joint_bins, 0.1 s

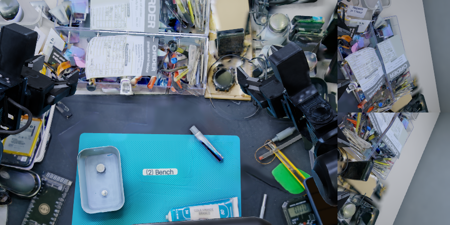R joints 8 -25 10 -134 -14 61 8, 445 -167 192, 75 33 -58, 47 -88 10, 67. L joints -5 27 -2 -131 27 86 -14, 446 202 205, 57 -37 -73, -48 -88 7, 65. Camera 132 16 1118, 24 -1 -97, -5 -100 0

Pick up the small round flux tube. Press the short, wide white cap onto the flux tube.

126 125 135 126 128 138 128 120 121 141 121 137 178 129 165 125
